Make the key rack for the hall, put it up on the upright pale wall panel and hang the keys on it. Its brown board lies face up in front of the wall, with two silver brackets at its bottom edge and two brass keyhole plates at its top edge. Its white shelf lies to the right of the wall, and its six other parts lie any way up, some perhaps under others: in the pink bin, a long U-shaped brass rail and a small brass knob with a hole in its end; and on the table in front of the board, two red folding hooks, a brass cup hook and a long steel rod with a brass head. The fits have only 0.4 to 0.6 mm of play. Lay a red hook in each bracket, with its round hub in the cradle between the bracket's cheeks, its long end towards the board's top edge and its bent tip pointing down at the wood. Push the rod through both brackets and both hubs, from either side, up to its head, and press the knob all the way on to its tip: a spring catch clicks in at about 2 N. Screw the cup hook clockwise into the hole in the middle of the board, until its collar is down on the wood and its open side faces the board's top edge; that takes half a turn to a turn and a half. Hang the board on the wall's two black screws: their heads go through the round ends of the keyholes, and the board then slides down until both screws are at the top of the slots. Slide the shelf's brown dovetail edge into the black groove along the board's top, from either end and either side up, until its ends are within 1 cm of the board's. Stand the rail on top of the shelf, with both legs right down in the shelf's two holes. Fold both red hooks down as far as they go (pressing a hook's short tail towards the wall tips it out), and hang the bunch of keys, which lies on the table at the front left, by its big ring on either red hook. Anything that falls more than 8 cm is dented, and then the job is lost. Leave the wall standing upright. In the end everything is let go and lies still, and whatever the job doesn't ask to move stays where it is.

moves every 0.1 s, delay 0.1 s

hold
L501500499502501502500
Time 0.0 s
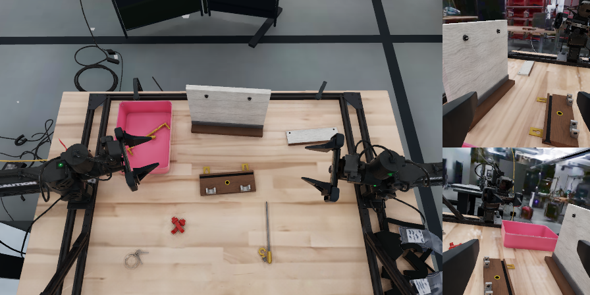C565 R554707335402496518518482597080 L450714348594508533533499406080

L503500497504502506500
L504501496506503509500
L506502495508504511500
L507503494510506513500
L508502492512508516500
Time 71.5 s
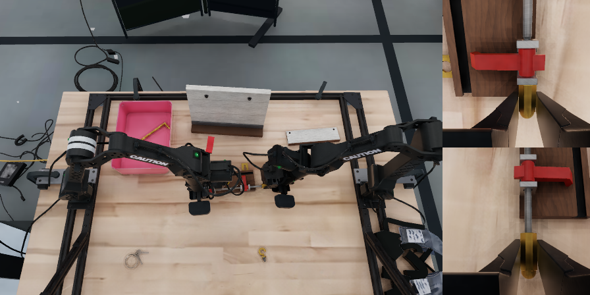C565 R532753334452587496492500600013 L482754330504600501507500400013

R494499500
R494499500
R494499500
R494499500
R495499500
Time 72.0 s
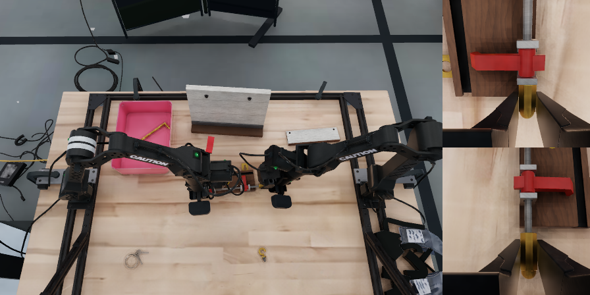C565 R529753333452587496492500600013 L482754330504600501507500400013

R495499500
R494499500
R494500500
R494499500
R496499500
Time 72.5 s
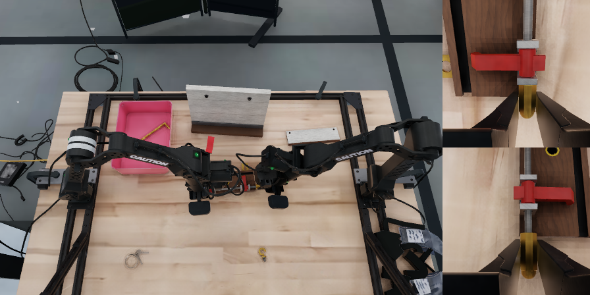C565 R527753333452587496492500600013 L482754330504600501507500400013

hold
hold
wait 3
L500500501500500499490
R499500500
hold
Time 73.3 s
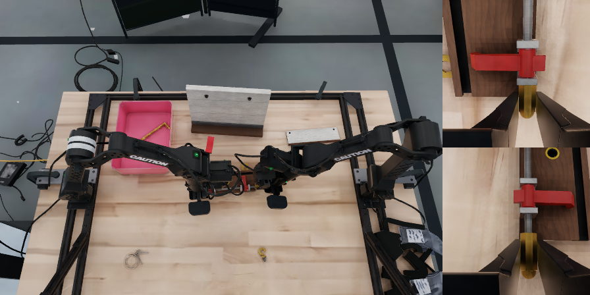C565 R526753333452587496492500600013 L482754330505600501507500400013

R498500500
R496500500 L501500500
R495500500
R495500500 L502499500
R496500500
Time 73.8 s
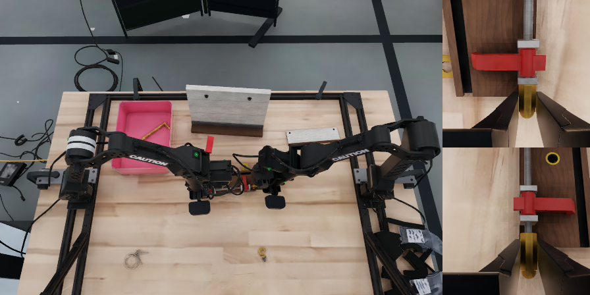C565 R525753333451587496492500600013 L482754330505600501507500400013

R496500500
R496500500
R496500500
R495500500
R497500500
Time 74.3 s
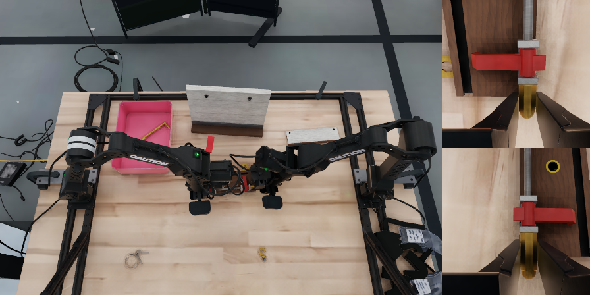C565 R523753333452587496492500600013 L482754330504600501507500400013

hold
hold
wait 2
R499500500499500500514 L501500500500500499514
R499500500499500500514 L501500500500500499514
R499500501500500501512 L501500501500500499512
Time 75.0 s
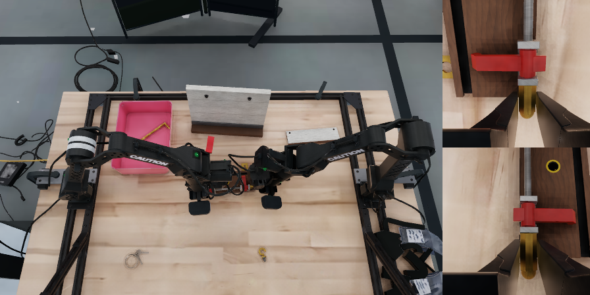C565 R522753333451587496492500600024 L483753330506600501507500400024

hold
R502502500 L498501500
hold
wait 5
R501497500 L499494500
R502494500 L498488500
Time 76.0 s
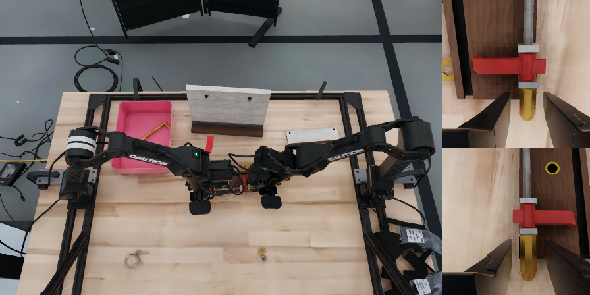C565 R522753333451587496492500600026 L482753330506600501507500400025

R502493500 L499485500
R503493500 L499485501
R502493501 L499485501
R504489498500498500500 L495482506500498500495
R505485497499496500500 L490480510500496500495
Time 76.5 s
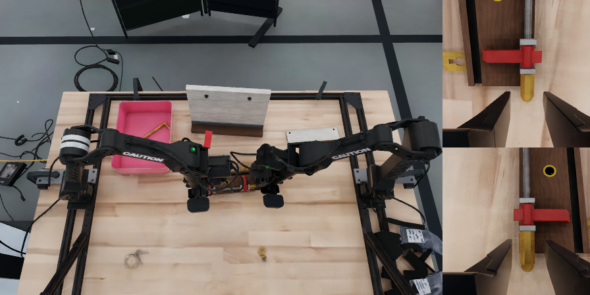C565 R524749333451587496492500600026 L481745331506600501507500400024

R505489494499494500508 L490483511500496499500
R502493493499492501508 L491489509500497499500
R502498492499491501505 L492492508500497499500
R501499491498490501500 L491493508500497500500
R501500491498491501500 L491494509500497500500
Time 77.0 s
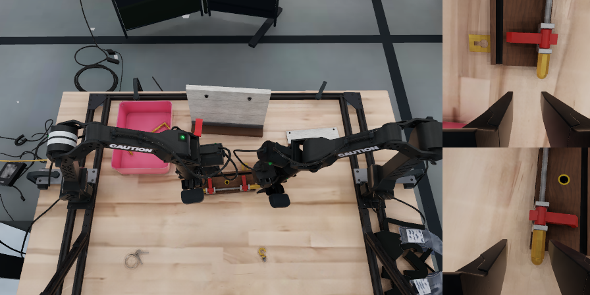C565 R525745329451586487478503598033 L476739336507600501513500401021

R500501491499491501500 L491494510501497500500
R500501491499491501500 L491495510501496499500
R500502491498491501500 L490496510500496499500
R500501491498490502500 L490497510500496500500
R500501491498490501500 L491496510500497500500
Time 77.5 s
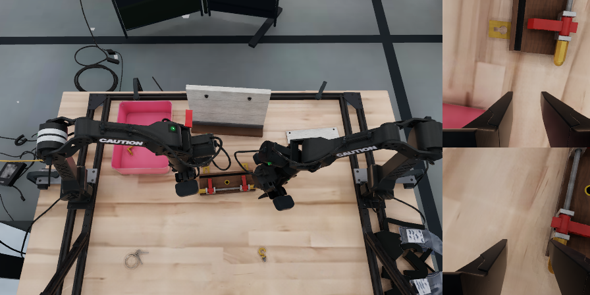C565 R525746324452584476463505593033 L472736341508600502519500402021

R500501491499491501500 L490497511500497500500
R500501492499491501500 L490498511500497499500
R501502492499491501500 L490499511500496499500
R500502491498490501500 L490499510501496499500
R501502491498490501500 L490499510501496499500
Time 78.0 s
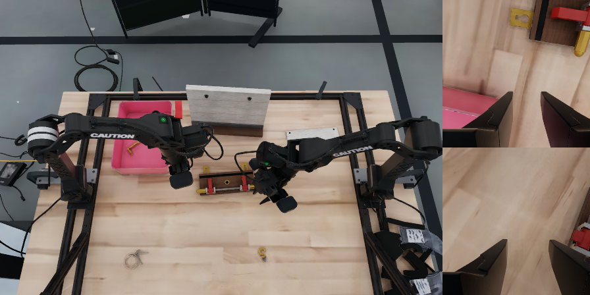C565 R525746320455583466448507585033 L466735346508600503525500403021

R501502491498491501500 L490499510500497500500
R500501491499491501500 L490499511500497500500
R500501491499491501500 L490500511500496499500
R500501491499490501500 L490501510500496499500
R500501491498490502500 L491501510500496499500
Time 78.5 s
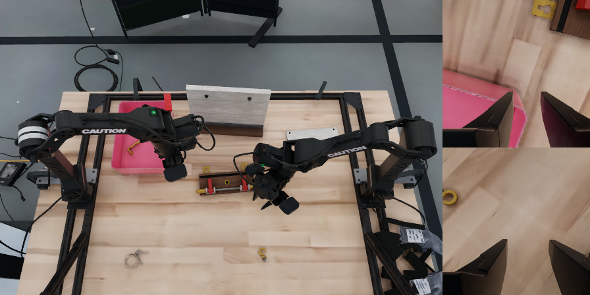C565 R526747316460581457435508576033 L461735351509599504531501405021

R500501491498490502500 L490501511500497500500
R500501491498491501500 L490501511500497500500
R500501491499491501500 L490501510501497499500
R500501491499491501500 L490500510501496499500
R501502491499490501500 L490500511500496499500
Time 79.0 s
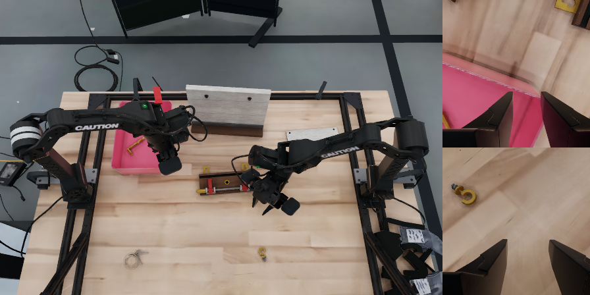C565 R526747311466578448423509564033 L456735356510599505537501407021

R500501491498490501500 L490501511500496500500
R500501491498491501500 L490501510500497500500
R500501491498491501500 L490501510500497500500
R501501491499490502500 L490502510500497499500
R501501491499490501500 L491502511501496499500
